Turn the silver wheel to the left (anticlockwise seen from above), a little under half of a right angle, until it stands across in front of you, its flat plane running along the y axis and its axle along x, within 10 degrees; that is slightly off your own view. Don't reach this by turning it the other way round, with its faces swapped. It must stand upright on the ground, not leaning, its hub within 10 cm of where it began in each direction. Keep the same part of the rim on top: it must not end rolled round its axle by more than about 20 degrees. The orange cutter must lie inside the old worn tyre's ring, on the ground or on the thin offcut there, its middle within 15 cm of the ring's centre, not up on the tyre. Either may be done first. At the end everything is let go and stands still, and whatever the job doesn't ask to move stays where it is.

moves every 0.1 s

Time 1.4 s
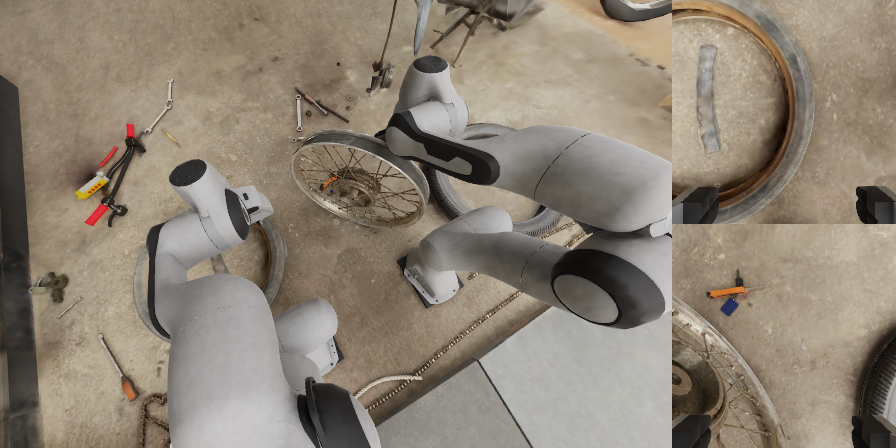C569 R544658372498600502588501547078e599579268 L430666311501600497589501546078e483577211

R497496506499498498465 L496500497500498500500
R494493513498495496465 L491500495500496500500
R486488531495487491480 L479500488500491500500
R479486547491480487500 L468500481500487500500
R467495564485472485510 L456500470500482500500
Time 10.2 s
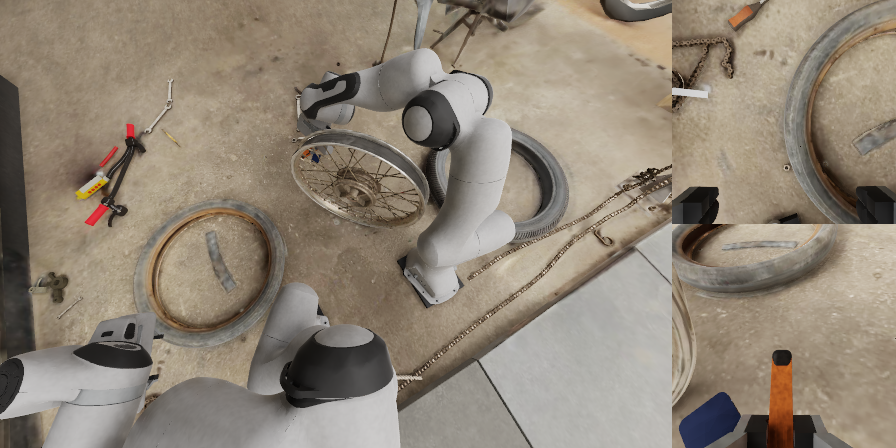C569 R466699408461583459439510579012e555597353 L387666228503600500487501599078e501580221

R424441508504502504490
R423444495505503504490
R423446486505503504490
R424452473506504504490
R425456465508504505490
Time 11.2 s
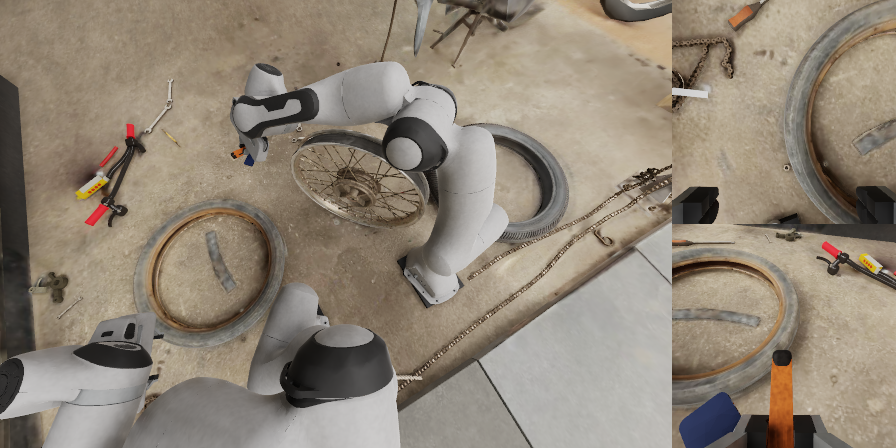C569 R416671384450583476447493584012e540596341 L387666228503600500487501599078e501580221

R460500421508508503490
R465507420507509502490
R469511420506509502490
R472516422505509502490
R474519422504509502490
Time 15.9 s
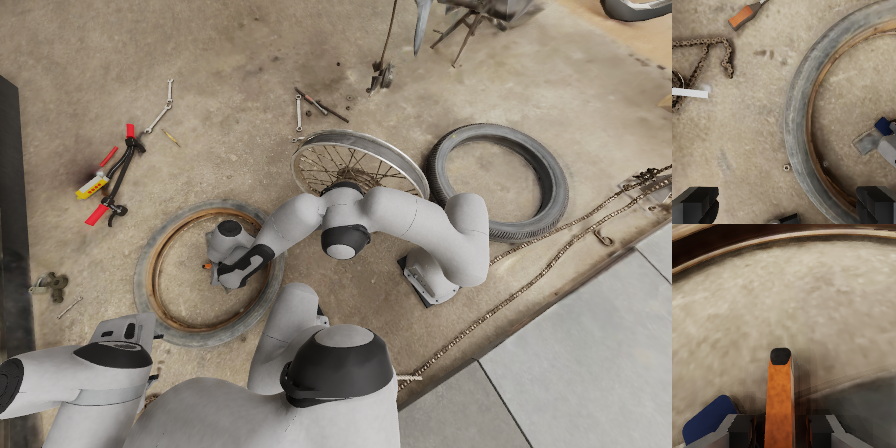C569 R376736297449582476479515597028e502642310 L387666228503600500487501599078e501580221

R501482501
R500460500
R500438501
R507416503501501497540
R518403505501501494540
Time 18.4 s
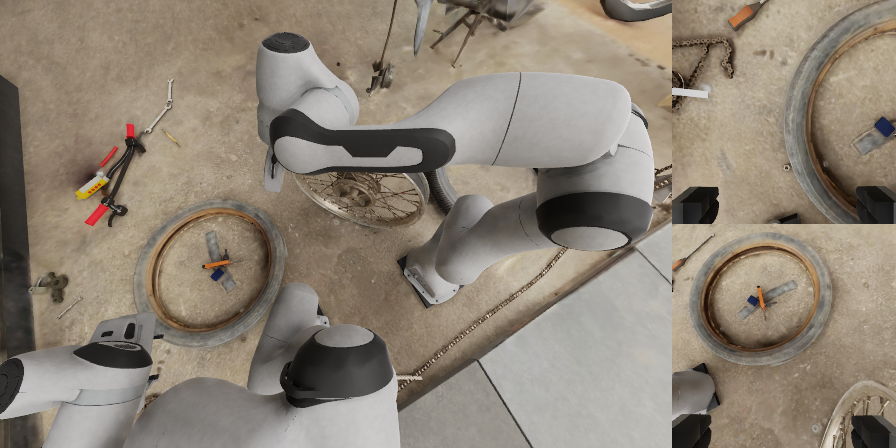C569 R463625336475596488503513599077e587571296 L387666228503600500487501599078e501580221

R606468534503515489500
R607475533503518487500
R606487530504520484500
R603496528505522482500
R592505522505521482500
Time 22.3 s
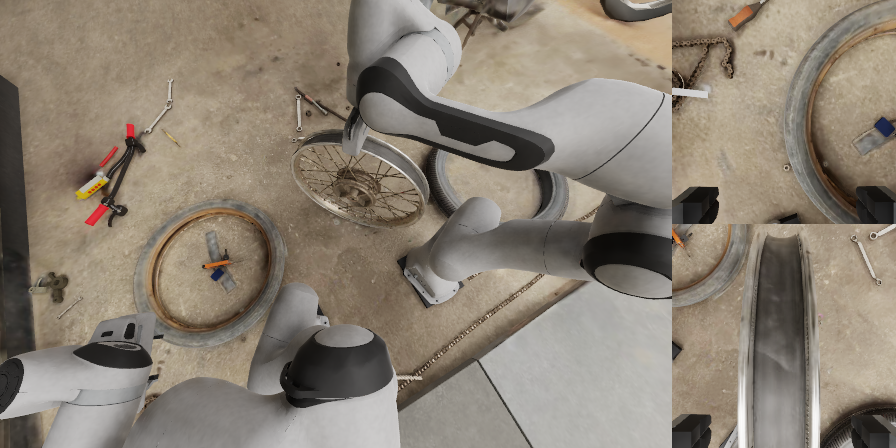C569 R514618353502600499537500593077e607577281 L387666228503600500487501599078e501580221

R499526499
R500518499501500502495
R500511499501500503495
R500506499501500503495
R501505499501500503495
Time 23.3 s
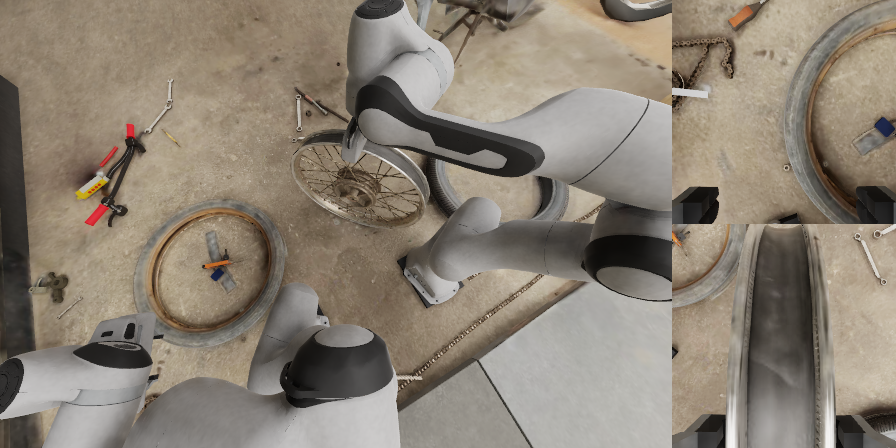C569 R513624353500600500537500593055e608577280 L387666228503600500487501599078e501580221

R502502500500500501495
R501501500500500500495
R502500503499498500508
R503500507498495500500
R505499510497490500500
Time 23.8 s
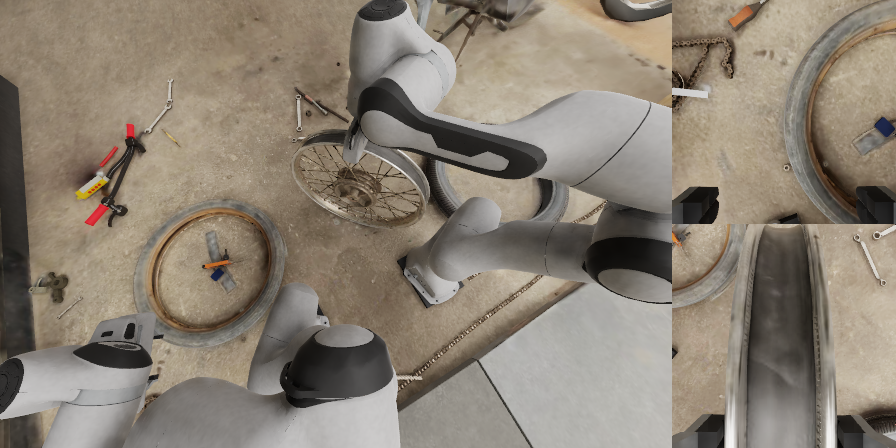C569 R514625353500600500536500593055e608578280 L387666228503600500487501599078e501580221

R506499513497485501500
R505499511497480500500
R504499508498477499500
R502499505499475499500
R501499503499474498500
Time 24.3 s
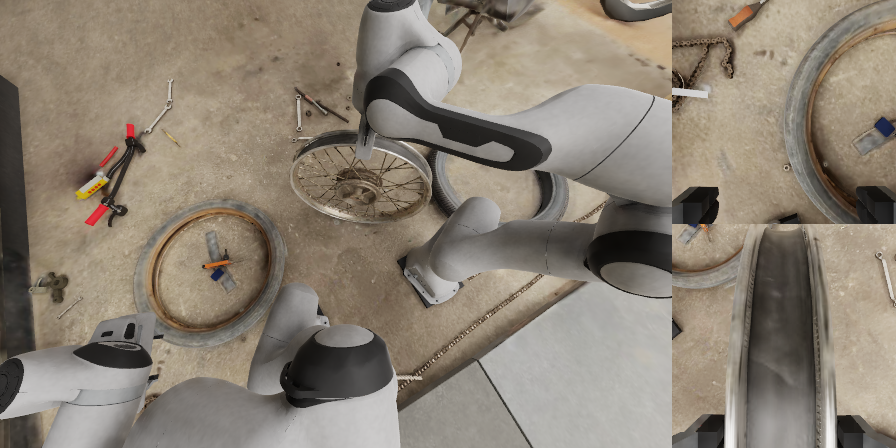C569 R515624355497600498515503599055e610578281 L387666228503600500487501599078e501580221

R501499503500473498500
R502499503500473497500
R503499504500473497500
R504499504500473497500
R505499501501475497500
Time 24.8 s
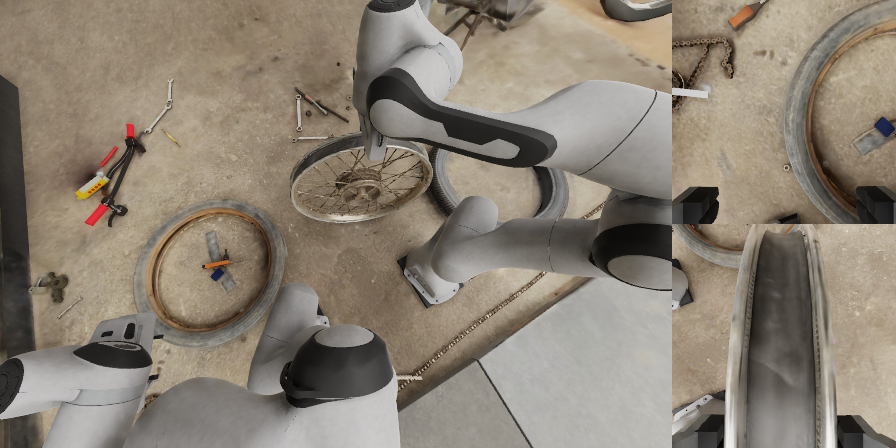C569 R516625355498600497484502599055e612578284 L387666228503600500487501599078e501580221

R506500498502478497500
R506500495503483497500
R507501493503487498500
R507501495503491498500
R505501498502494498500
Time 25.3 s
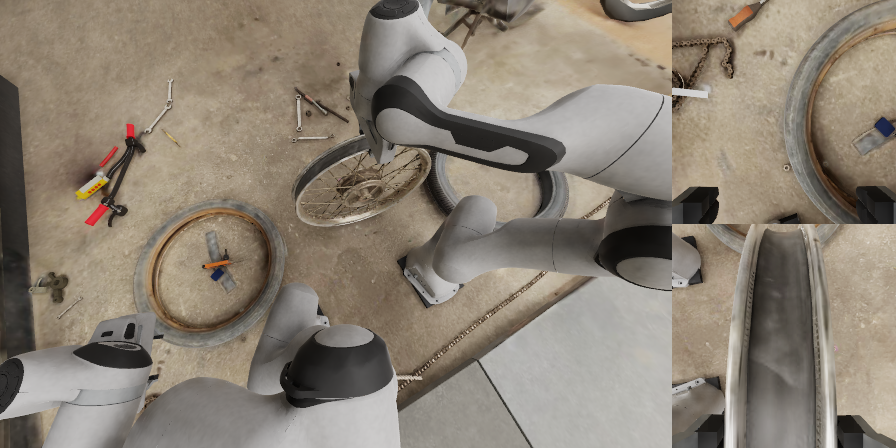C569 R517625353498600499469500595055e615580284 L387666228503600500487501599078e501580221

R503501500501495498500
R501500501501496498500
R501500502501497498500
R501500502501497498500
R501500502500497498524
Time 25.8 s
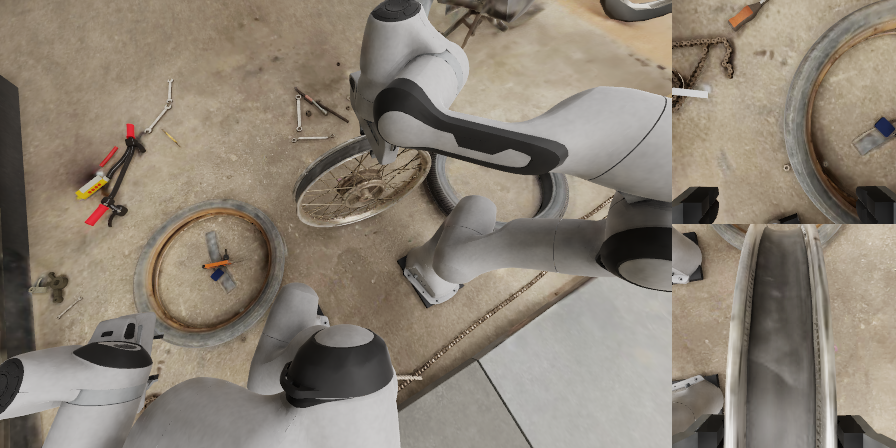C569 R518625353499600500466499594059e616580284 L387666228503600500487501599078e501580221

R501500502500498498523
R500500501499499499515
hold
R499498499
R499497499
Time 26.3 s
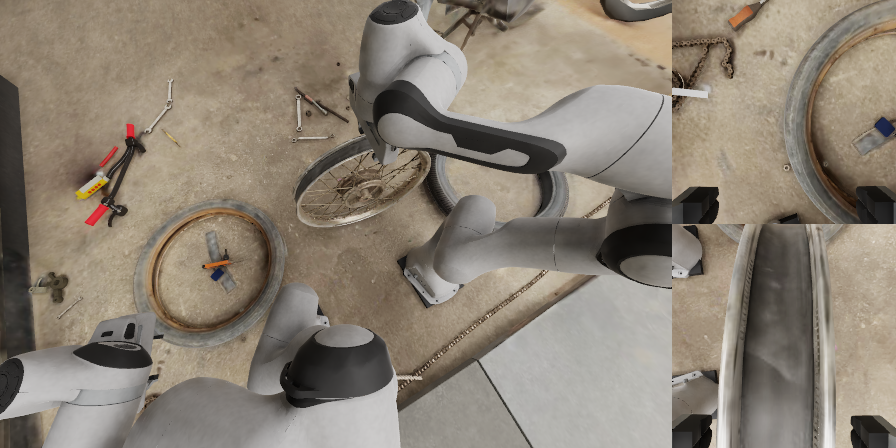C569 R518626353500600501465499594076e616580285 L387666228503600500487501599078e501580221

R499497499
R499497499
R499491499
R499485499
R498473499
R498463499
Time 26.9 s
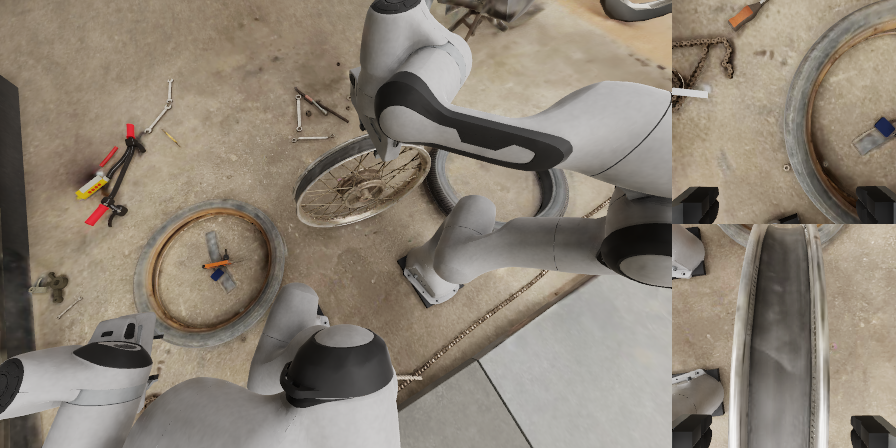C569 R518621353500600500465500594076e616580285 L387666228503600500487501599078e501580221

R497458499
R496458499
R496468499
R495477499
R495488498
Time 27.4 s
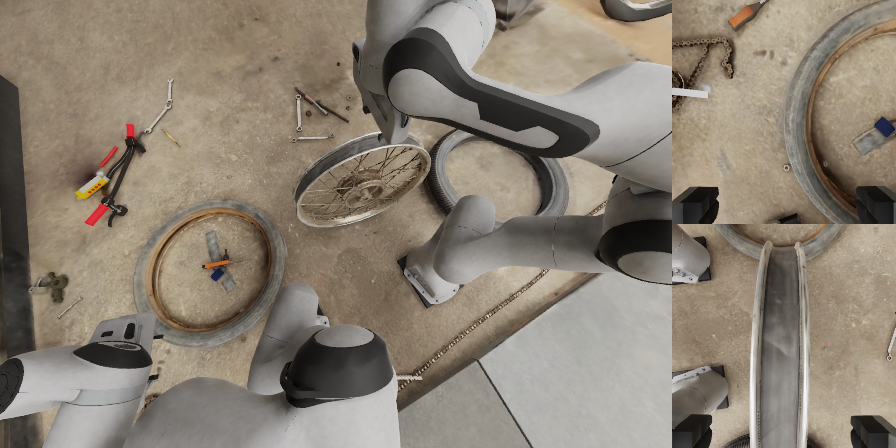C569 R519609354500600501465499594076e615579286 L387666228503600500487501599078e501580221

R495495498
R495498497
R496499496
R496499496
R497498496
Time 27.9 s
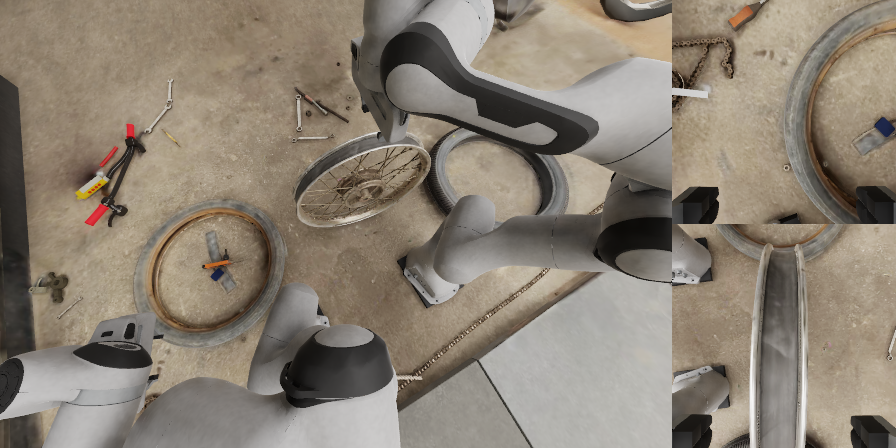C569 R518608354500600500465500594076e614578287 L387666228503600500487501599078e501580221

R497499497
R498499499
hold
hold
hold
hold
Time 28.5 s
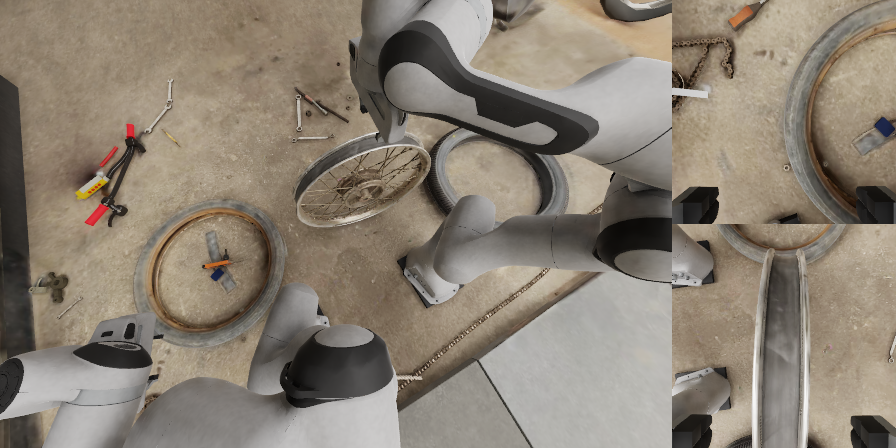C569 R517608353500600500465500594076e613578287 L387666228503600500487501599078e501580221

hold
hold
hold
hold
hold
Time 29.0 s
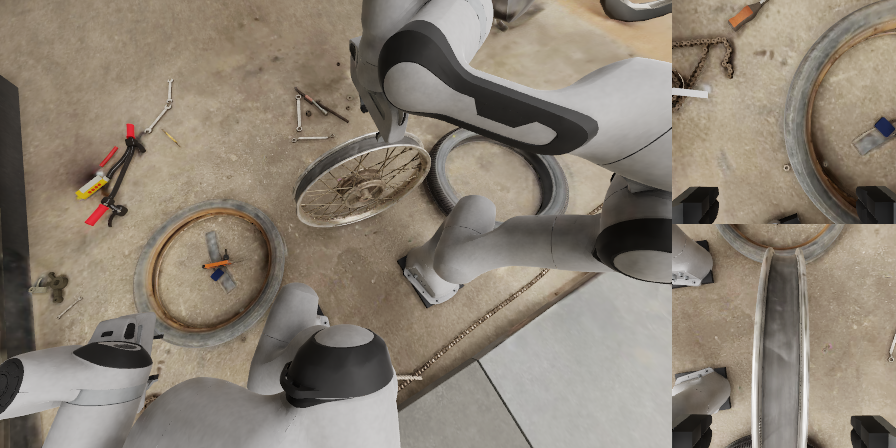C569 R518608353500600500465500594076e613578286 L387666228503600500487501599078e501580221

hold
hold
hold
hold
hold
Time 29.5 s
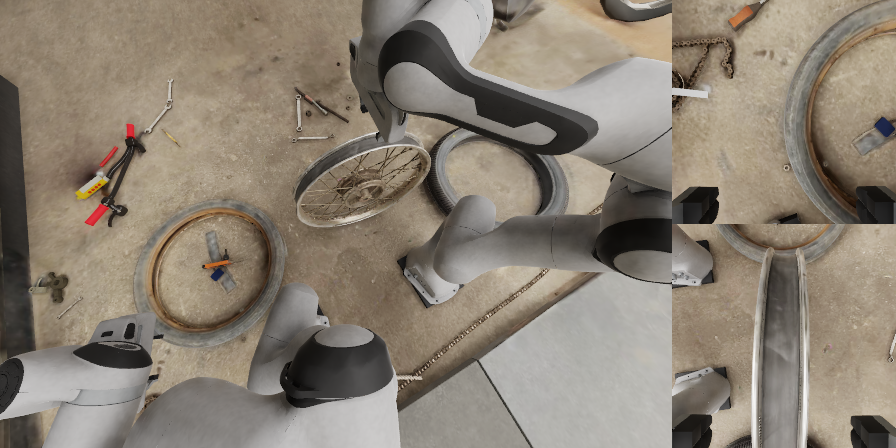C569 R518608353500600500465500594076e613578286 L387666228503600500487501599078e501580221

hold
hold
hold
hold
hold
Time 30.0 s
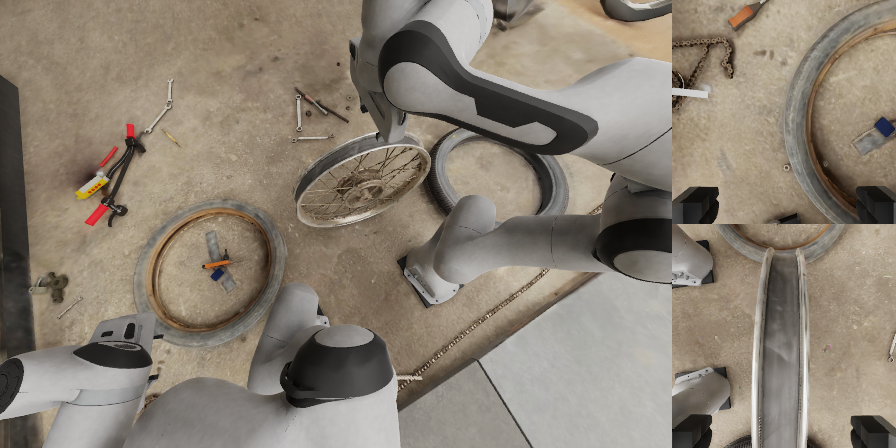C569 R518608353500600500465500594076e613578286 L387666228503600500487500599078e501580221

done
